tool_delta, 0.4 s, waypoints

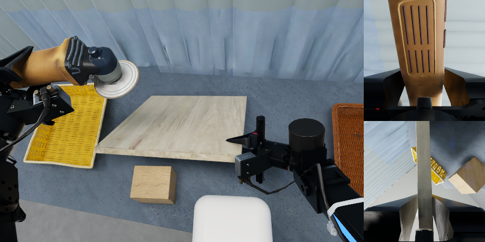R 19 626 237, -85 34 40, -3 74 -68, 18. L -312 317 295, 22 2 98, 0 -100 2, 49. Camera 881, -15 88 44, 99 17 0

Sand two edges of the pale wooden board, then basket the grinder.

R459440491501480528482 L483504514500497501457
